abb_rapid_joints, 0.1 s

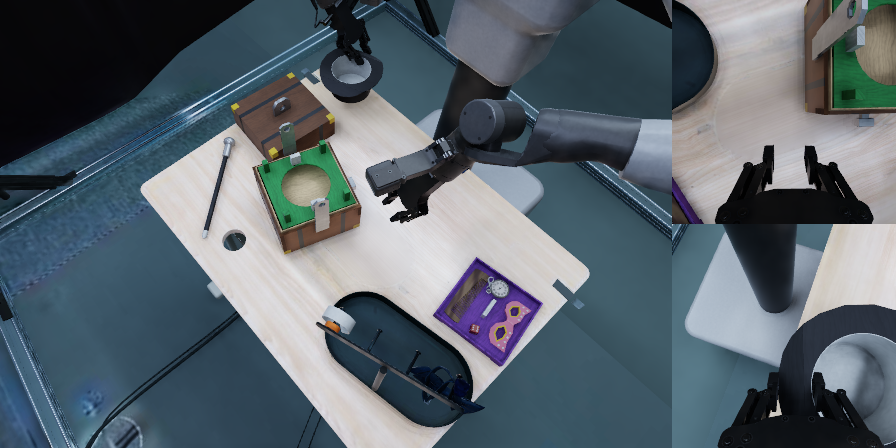R joints 52 97 -96 -125 11 -9 49, 128 -239 104, -18 55 -82, 95 32 0, 30. L joints -73 55 96 -120 -123 28 50, 387 108 145, 36 -26 -90, -35 -93 12, 29. Camera 731 332 879, -30 -33 -90, -74 67 0
T_ROB_R: MoveAbsJ [51.9,96.6,-96.4,-124.8,11.2,-9.3,49.0], vmax, fine, tool0;
T_ROB_R: g_MoveTo 30.4;
T_ROB_L: MoveAbsJ [-73.2,55.2,96.2,-119.8,-123.0,27.7,49.8], vmax, fine, tool0;
T_ROB_L: g_MoveTo 29.1;

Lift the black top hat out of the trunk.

T_ROB_R: MoveAbsJ [50.1,93.9,-98.4,-121.1,9.1,-10.8,45.9], vmax, fine, tool0;
T_ROB_R: g_MoveTo 0.0;
T_ROB_L: MoveAbsJ [-74.1,46.2,95.2,-116.4,-127.2,26.5,56.9], vmax, fine, tool0;
T_ROB_L: g_MoveTo 30.1;
